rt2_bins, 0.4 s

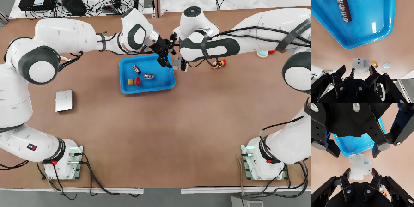R 465 -143 140, 0 0 -100, 97 -24 0, 77. L 469 -78 167, -16 -59 -79, 97 -26 -1, 88. Camera -144 -28 1029, 38 5 -92, 0 -100 -6

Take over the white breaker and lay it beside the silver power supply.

0 128 128 128 128 128 128 148 127 121 121 128 128 128 0
